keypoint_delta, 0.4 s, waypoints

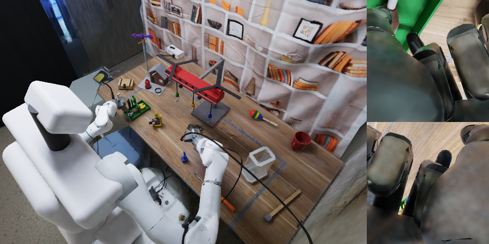R 71 1004 665, 45 67 59, 73 10 -67, 21, tips -41 -145 241, -40 -174 241, -18 -139 143, 9 -133 147, 29 -139 138. L -341 1128 951, 26 96 8, -26 -1 97, 24, tips -13 157 231, -14 190 231, 1 151 133, 23 148 131, 42 154 122. Camera 1185, 0 80 60, 100 0 0

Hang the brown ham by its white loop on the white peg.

R500500500497500503504501497t500499500i500501500r500500500 L511536502500501496498501505i500500500
